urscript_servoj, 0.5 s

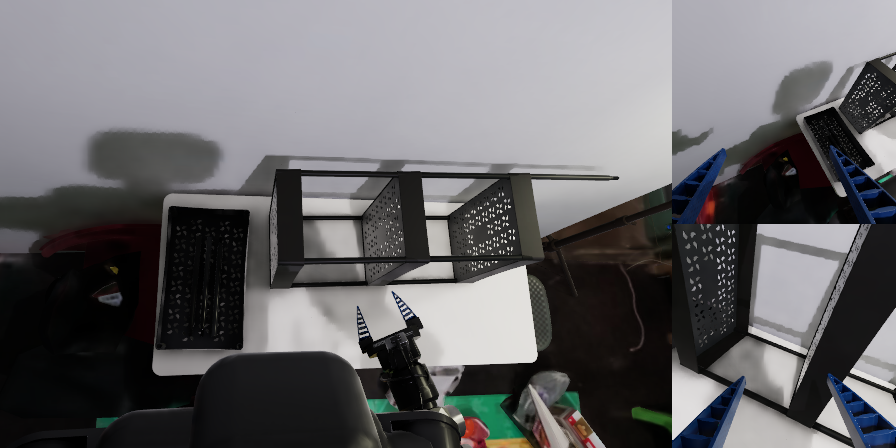R joints 33 -55 31 -102 135 40 61, 248 -281 157, 92 29 -25, 35 -90 24, 80. L joints 44 58 90 -121 -56 -80 -66, 243 420 545, 77 -30 -56, -37 -93 -2, 101. Camera 147 1 1196, 26 -18 -95, -3 -98 18
servoj([0.5734, -0.9575, 0.5372, -1.7862, 2.3503, 0.6901, 1.0567]) # right
rq_move(53) # right
servoj([0.7694, 1.0048, 1.5746, -2.1181, -0.9796, -1.4009, -1.1533]) # left
rq_move(0) # left

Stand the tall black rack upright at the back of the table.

servoj([0.4830, -0.7315, 0.5372, -1.5879, 2.2874, 0.9519, 1.2144]) # right
